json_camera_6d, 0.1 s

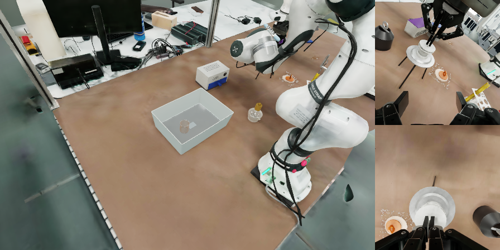R 526 -466 1231, -7 65 76, -71 -57 42, 4. L 436 -354 1110, 66 -10 74, 75 4 -66, 78. Camera 788, 7 -65 -76
{"right": {"position": [0.526, -0.466, 1.231], "rotation": [-0.703, 0.505, -0.501, -0.707, -0.570, 0.418], "gripper": 0.004}, "left": {"position": [0.436, -0.354, 1.110], "rotation": [-0.035, -0.994, -0.105, 0.749, 0.044, -0.661], "gripper": 0.078}}

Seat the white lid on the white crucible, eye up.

{"right": {"position": [0.523, -0.463, 1.234], "rotation": [-0.704, 0.503, -0.501, -0.706, -0.570, 0.420], "gripper": 0.000}, "left": {"position": [0.436, -0.355, 1.110], "rotation": [-0.035, -0.994, -0.105, 0.749, 0.044, -0.661], "gripper": 0.078}}
